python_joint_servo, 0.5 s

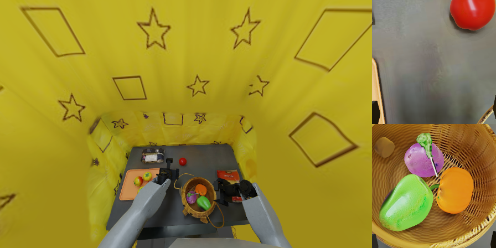R joints 24 -12 3 113 42 -12 78, 321 -121 212, 10 60 -80, 99 -16 0, 85. L joints -9 27 -27 -101 48 41 -31, 465 167 158, 54 -9 -84, -10 -99 4, 86. Torso joints -66. Base. Camera 158 61 985, 69 0 -73, 0 -100 0
right.servo_j([0.415, -0.215, 0.059, 1.967, 0.728, -0.207, 1.353])
right.gripper.move(0.085)
left.servo_j([-0.149, 0.478, -0.468, -1.764, 0.835, 0.724, -0.540])
left.gripper.move(0.086)
torso.move(-0.066)
base.move(0.000, 0.000, 0.000)

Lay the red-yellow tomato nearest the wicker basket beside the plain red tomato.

right.servo_j([0.436, -0.265, 0.019, 1.974, 0.663, -0.174, 1.368])
right.gripper.move(0.090)
left.servo_j([-0.412, 0.491, -0.288, -1.901, 1.027, 0.705, -0.771])
left.gripper.move(0.088)
